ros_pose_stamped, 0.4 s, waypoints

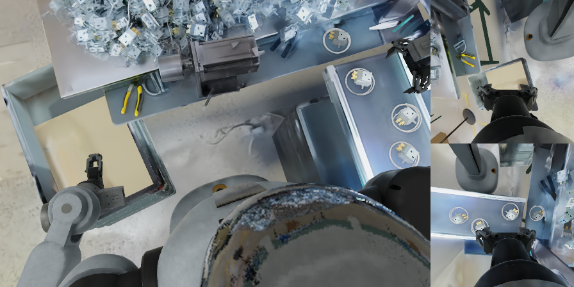R 261 -531 51, 1 0 -100, 100 6 1, 102. L 258 310 -40, 37 0 -93, -91 18 -36, 102. Camera 85 35 910, 17 -5 -98, -30 -95 0
right_pose: {position: {x: 0.2611, y: -0.5313, z: 0.0512}, orientation: {x: 0.684, y: 0.729, z: 0.002, w: 0.006}}
right_gripper: {position: 0.1018}
left_pose: {position: {x: 0.2584, y: 0.3101, z: -0.0395}, orientation: {x: -0.630, y: 0.754, z: -0.119, w: 0.146}}
left_gripper: {position: 0.1018}

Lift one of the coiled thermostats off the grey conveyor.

right_pose: {position: {x: 0.2874, y: -0.4835, z: -0.0026}, orientation: {x: 0.671, y: 0.742, z: 0.001, w: 0.002}}
left_pose: {position: {x: 0.2575, y: 0.3097, z: -0.0404}, orientation: {x: -0.629, y: 0.755, z: -0.119, w: 0.146}}
